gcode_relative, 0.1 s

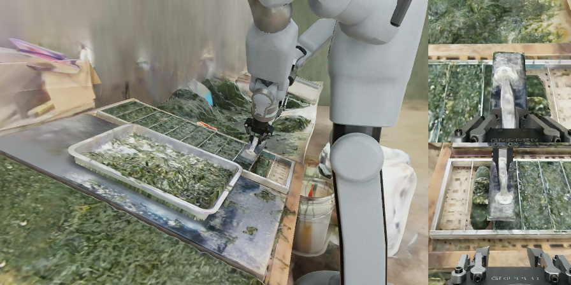R 300 -173 190, 23 63 -74, 96 1 30, 49. L 309 30 138, 24 -64 -73, -96 -2 -29, 18. Camera 103 1061 437, 31 -91 -27, -95 -33 0

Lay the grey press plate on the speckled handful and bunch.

T1 G91 G1 X0.0 Y0.0 Z0.0 A0.0 B0.0 C0.0 S50.2
T2 G91 G1 X-12.9 Y0.0 Z-6.8 A0.1 B0.0 C0.1 S0.0
